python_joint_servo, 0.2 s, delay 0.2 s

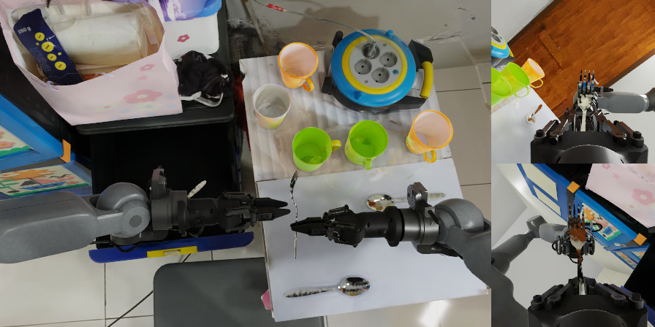R joints -5 4 -72 104 97 -4 -71, 281 -131 451, 2 100 5, 63 2 -77, 11. L joints 148 44 -80 -115 -119 -7 31, 313 -106 481, 0 -100 -8, -61 -7 79, 29. Camera 160 -29 1373, 26 -2 -97, -6 -100 0
right.servo_j([-0.091, 0.077, -1.249, 1.812, 1.693, -0.064, -1.240])
right.gripper.move(0.011)
left.servo_j([2.587, 0.771, -1.393, -2.007, -2.074, -0.123, 0.541])
left.gripper.move(0.029)

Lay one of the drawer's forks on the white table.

right.servo_j([0.019, -0.199, -1.111, 1.888, 1.243, -0.188, -1.235])
right.gripper.move(0.000)
left.servo_j([2.541, 0.659, -1.349, -2.021, -2.030, -0.070, 0.614])
left.gripper.move(0.030)
